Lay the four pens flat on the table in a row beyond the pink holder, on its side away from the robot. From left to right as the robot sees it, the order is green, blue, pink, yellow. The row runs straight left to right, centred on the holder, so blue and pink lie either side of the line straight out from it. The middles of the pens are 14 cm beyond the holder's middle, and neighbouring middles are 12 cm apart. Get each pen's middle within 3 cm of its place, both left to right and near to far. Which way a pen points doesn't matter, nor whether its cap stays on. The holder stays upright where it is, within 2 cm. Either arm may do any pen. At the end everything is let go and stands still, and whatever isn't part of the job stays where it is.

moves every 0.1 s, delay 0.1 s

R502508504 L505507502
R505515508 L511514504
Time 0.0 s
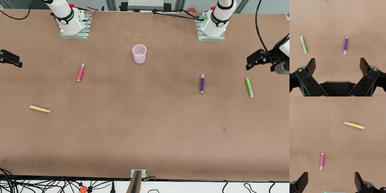C572 R368634327499599512400499500089e366563436 L611629319501600504400501508089e625562436

R508524513499501500500 L519524507
R510529517 L526531510499499500500
R512531522497502500500 L530534514
R513529525497503500500 L531534517
R514527528496503500500 L530532520498499500500
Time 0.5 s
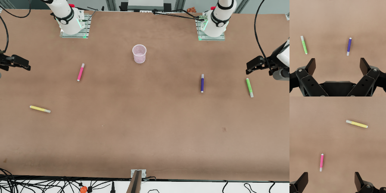C572 R370645329500599513400500500089e366562438 L618639320501600505400501506089e626562436

R514526529496503500500 L529530520
R513527528496503500500 L529530521
R512527528496504501500 L529530520
R512527527497504501500 L529531520498500500500
R512527526497503501500 L529531519
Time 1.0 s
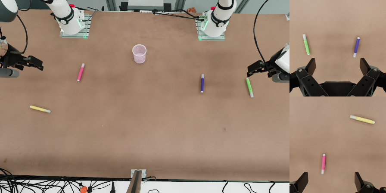C572 R374657336500599511400500502089e366561444 L628653324501600504400501504089e628561439

R511527525496503501500 L529531519498500500500
R511527525496503501500 L529530518
R511527525496503501500 L529530518497500500500
R511526526496503501500 L529529518
R511525525496503501500 L528529518498499500500
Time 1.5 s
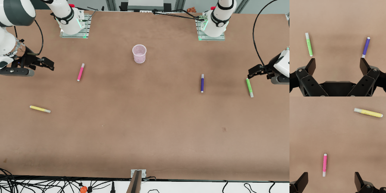C572 R378670343500600509400500505089e365560447 L639666328500600504400500503089e629561440

R511525525496503501500 L528529519
R511525525496503501500 L528530518
R511525524496503501500 L528531516498500499500
R511525524496503501500 L528532515
R511525524497503501500 L529534513
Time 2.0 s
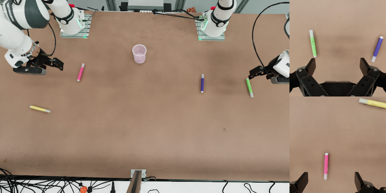C572 R381682349500600507400500507089e366560449 L649678334500600502400500500089e631561440

R511525524497503500500 L529535513499500499500
R511524523496503500500 L530535512
R512525522496503500500 L530535512
R513526523496503500500 L530535512499500500500
R513526523497503500500 L529535512
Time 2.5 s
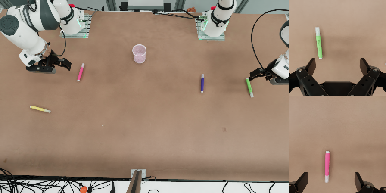C572 R384694356500600505400500509089e366560450 L659691338500600502400500499089e633562436

R513527522497503500500 L529535512
R513528521497503500500 L527535511499499500500
R513529519497503500500 L525534510
R511522514498503500500 L517524507
R510520512499503500500 L515521507
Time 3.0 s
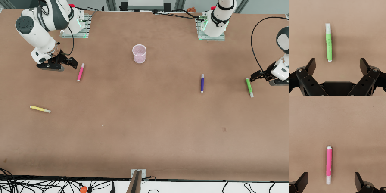C572 R388704364500600501401500511089e367560449 L670704342501600502400501498089e636564429

R510518509 L513518506
R510516509 L513517506498500501500
R510515508 L511515506
R509514508499502500500 L510513505
R509512507 L508511505
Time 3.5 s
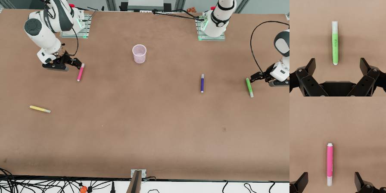C572 R390711367500600501401500512089e369560445 L675711344501600501400501497089e638566425

R508510507 L507509504
R508509507 L506508504
R508509507498502500500 L506508504499499501500
R508509507 L506508504
R507508506 L505506503
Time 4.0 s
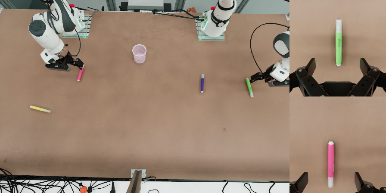C572 R391714369500600501401500512089e370561443 L678714345501600501400501497089e640567423

R505505505 L503504502
R505502503 L502502501
R504501502
R504500502
R504500502
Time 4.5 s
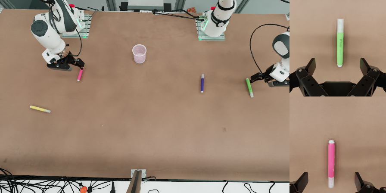C572 R391716369500600500401500513089e370561442 L679716346501600501400501496089e640568422

R504500502
R503500502
hold
hold
hold
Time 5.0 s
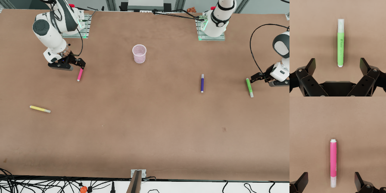C572 R393716370500600500401500514089e370561442 L679716346500600500400500496089e640568422

hold
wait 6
R499512500 L497512497
R500524501 L495525493
R500536501 L494536493500499500500
R500545501 L494544493
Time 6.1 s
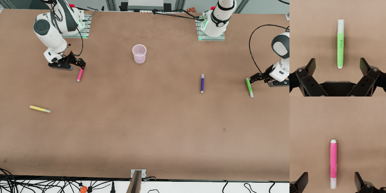C572 R393718370500600498401500514089e371562440 L679718346500600499400500496089e641569420

R500543500 L496541494501499500500
R500538499 L498534494
R501525497 L500520493
R501514494 L501510492
R501507493 L501503492
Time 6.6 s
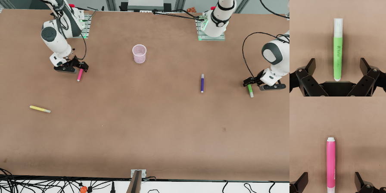C572 R392730372500600499401500514089e374566429 L677730346501600500400501495089e642574412

R501503493 L501501493
R501503495 L500501494
R500503496 L500501495
R500504497501500500460 L500502495500499501460
R500504498501500500460 L500502497500499501460
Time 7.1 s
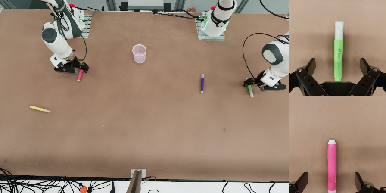C572 R393730371500600498401500514088e375566428 L678730345501600500400501495088e642575411

R499504499501500500460 L500503499501500501460
R499503500501500500460 L499502500501500500460
R499501500501500500460 L499501501501500500460
R499500500501500500460 L499500501501500500460
R499499500500500500467 L499499501500500500468
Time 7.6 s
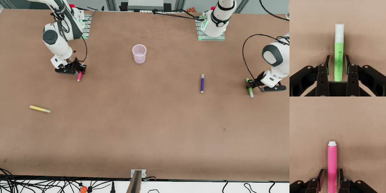C572 R393731370500600499401500514025e375567426 L678731344500600500400500494025e643575410

R499498501500500500484 L499498501500500500484
R499498501501500500485 L499498501500500500485
R499498501501500500485 L499498501500500500485
R499498501
hold
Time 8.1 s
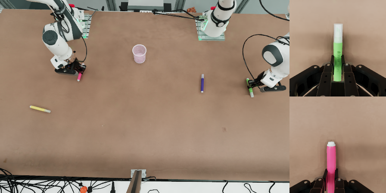C572 R393731370500600500401500514016e375567426 L678731344500600500400500494016e643575410

R501498500
R501498501
R501488501 L499488501
R501478501 L499478501
R511460500 L490461502
R521445499 L480446503
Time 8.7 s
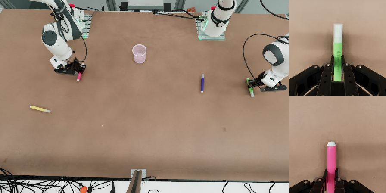C572 R393730370499600501401499514016e374566428 L677729344499600500400499494016e642574412

R520452500 L482455505
R516466502 L487469508
R509482505 L495486511
R505495507 L501497511
R504501508 L504502509
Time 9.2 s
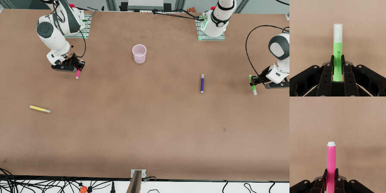C572 R397716368500600500401500512016e372562440 L672716343498600499400498495016e639568421

R504502508 L503501505
R504501506
R503499502 L500498497
R502498499 L500498497
R500498498 L500498498
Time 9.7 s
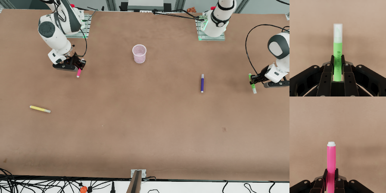C572 R398717370499600501401499513016e372562440 L672717345500600501400500494016e639568421

R499498498
R499498499
R499498499
hold
hold
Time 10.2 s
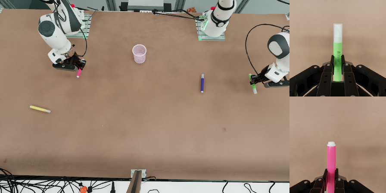C572 R398717370500600500401500514016e372562440 L672717345500600500400500494016e638568422

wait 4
R508501500 L492501501
R516501499 L483501502
R524501498 L469500503
R529501496 L458499504
R531501494500499500490 L452498505
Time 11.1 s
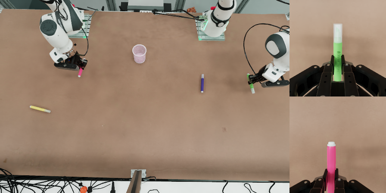C572 R401716371500600500401500514016e372562441 L668717345500600500400500494016e637567422

R532502493 L450498506500501501490
R531504493 L452498507
R531506494502499501490 L453498507500501500490
R531509494 L454498507
R531510494503499502490 L453498507499501500490
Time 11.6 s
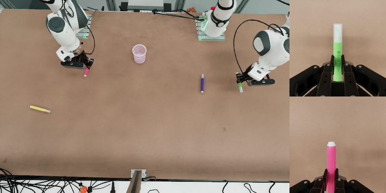C572 R412714370501600497401502512016e374562441 L650717347500600501400500495016e633565426

R531511493503498502490 L453498506
R531510493503498502490 L453498506
R531510493503498502490 L454498506500501500490
R530510493503498502490 L454497506
R530510493503498502490 L454497506
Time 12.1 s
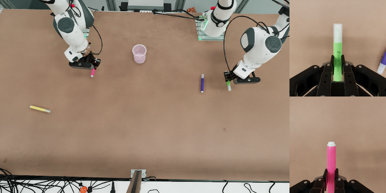C572 R422714369502600497401502511016e378563438 L633717350500600500400500497016e628564428

R530510493503499503490 L454498506500501501490
R530510493502499503490 L454498506
R531511493502498503490 L454498506
R530511493502498503490 L453498506499501500490
R530511493503498503490 L453498506
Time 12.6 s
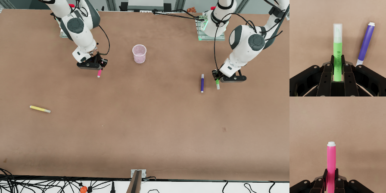C572 R433714369502600497401502510016e381565436 L615717352500600500400500498016e624564430

R530511493503498503490 L452498506
R530511492502498503490 L453498506
R530511492502498503490 L453498505
R530512493502498503490 L453498503500501501490
R530512493502498503490 L453498502
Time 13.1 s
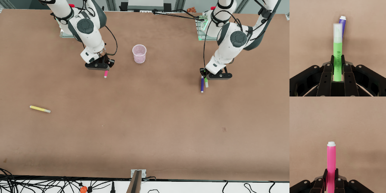C572 R443714368502600498400502508016e385566433 L598717355500600500400500499016e620564430

R530512493502499503490 L452499500
R530512492502499503490 L451500500
R529512492502498503490 L450501500501501500490
R529512492502498503490 L449503501
R530512492502498503490 L449505501
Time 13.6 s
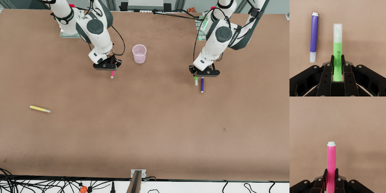C572 R453714368502600498400502507016e389569430 L581715358499600497400499501016e617564431

R530513492502499503490 L449507501503501499490
R530513492502499503490 L449507501504501499490
R530513492502499503490 L449507501504501499490
R530514492502498503490 L449507501504500499490
R529515492501498503490 L448507502503500499490
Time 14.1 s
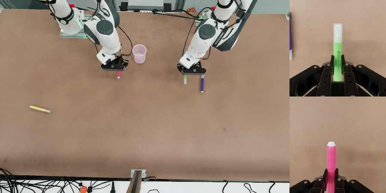C572 R464714367502600499400503506016e393572427 L564715360499600497400499502016e612566429

R529517492501498503490 L448507502503500499490
R528522492501499503490 L448509502503501499490
R526525492502499503490 L448511502503501499490
R522531491502499503490 L453520502503500499490
R518535491502499503490 L457529501504500499490
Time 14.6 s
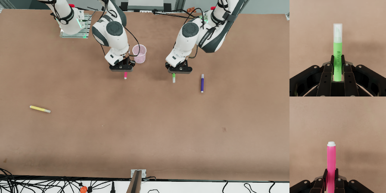C572 R473716367503600499400503504016e398575424 L547715362499600497400499504016e606569426

R512539491501499504490 L468538500504500499490
R508541492501500503490 L477544498504499499490
R505539492 L485540495
R504536491 L490535494
R503528490 L492524493
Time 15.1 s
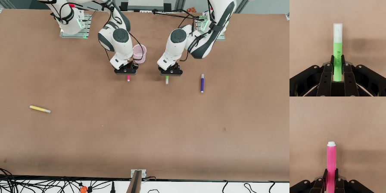C572 R476724367501600500400501504016e403581420 L539725364500600499400500504016e600574419

R503521490 L492514494
R503516491 L492508494
R502513491 L492505495
R502512493 L492505496
R501510495 L493506496
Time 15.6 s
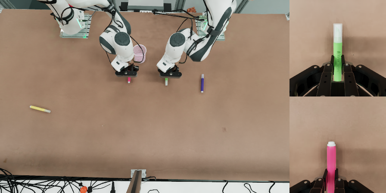C572 R477728366501600500400501504016e405584418 L539729363500600500400500503016e598577416

R500507497500500501533 L494507497500500500534
R500504499500500500533 L496508498501500500534
R499500500500500500533 L498506499501500500534
R499498501500500500522 L499503499500500500522
R499486501500500500508 L500490499500500500509
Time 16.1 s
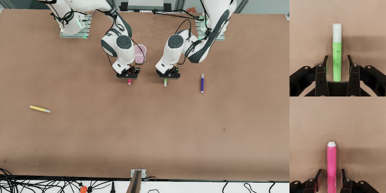C572 R477732364500600500400500504045e406586416 L537730362500600500400500503045e597578415

R498475501 L501477500
R486459497500500500540 L514461498500500500540
R472445495501500501540 L528446498500500499540
R471452498501500501539 L528453501501500499539
R474465504502499500525 L525465506502501500525
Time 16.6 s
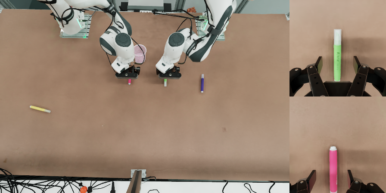C572 R477724360500600498400500505070e404584417 L538723359500600498400500503071e599576417

R481480511503498500512 L517481512503501501511
R487492516503497500500 L511492516503501501500
R491496516504497500500 L508497515504501501500
R492496514504497500500 L506497513503501501500
R493494512503498499500 L506495509
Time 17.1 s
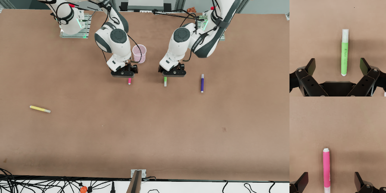C572 R473719360499600498400499505089e400579420 L542718359501600498400501503089e603572421

R495492507 L505494505
R496493504 L504494502
R498495502 L502496501
hold
hold
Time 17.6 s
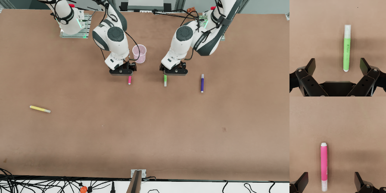C572 R471717362500600500400500503089e398577421 L544716361500600499400500503089e604570423

R502503499 L498502500
R502503499 L498502500
R502503498 L498502499
R502503498 L499502499
R502503498 L499502499
R502503498 L499502499
R502503498 L499502499
R502503498 L499502499
R502502498 L499502499
R502501498 L499502499
R503500497 L499502499
